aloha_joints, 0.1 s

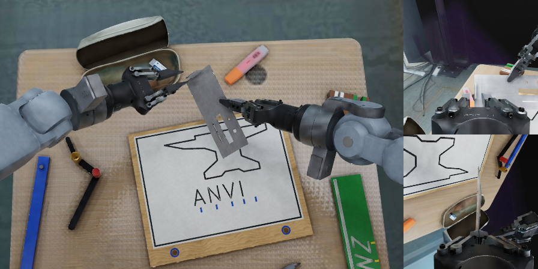R joints 2 41 -71 92 -66 5 8, 515 -11 181, 43 77 -48, -35 63 70, 2. L joints -23 -45 99 -80 -73 -23 18, 564 72 192, 39 -80 -45, -91 -39 -10, 21. Camera 110 50 1324, 28 -1 -96, -4 -100 0
[-0.408, -0.778, 1.736, -1.398, -1.268, -0.394, 0.317, 0.21, 0.027, 0.712, -1.231, 1.608, -1.158, 0.083, 0.141, 0.02]

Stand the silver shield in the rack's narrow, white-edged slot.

[-0.420, -0.755, 1.742, -1.412, -1.262, -0.394, 0.326, 0.21, 0.027, 0.712, -1.231, 1.608, -1.158, 0.083, 0.141, 0.00]
